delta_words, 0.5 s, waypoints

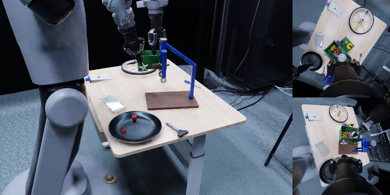R -21 404 991, 28 93 24, 94 -31 9, 0. L 53 411 1138, 7 100 -4, 62 -1 78, 50. Camera 628, 0 49 87, 100 1 0

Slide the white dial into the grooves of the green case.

R right 0 tipaway 1 L left 51 up 50 away 19 tipnear 1 ccw 7 tipright 3 close 12
